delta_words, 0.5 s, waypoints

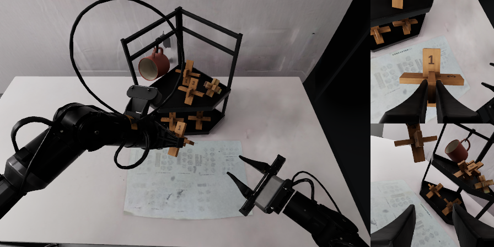R 130 502 209, -69 17 70, 60 -41 69, 44. L -44 429 262, 51 76 40, 84 -32 -45, 8. Camera 715, -1 82 57, 100 1 0

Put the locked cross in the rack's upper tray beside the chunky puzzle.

R right 131 down 7 near 4 tipnear 14 cw 39 tipleft 1 open 1 L left 46 up 22 away 91 tipaway 31 ccw 14 tipleft 6 close 8
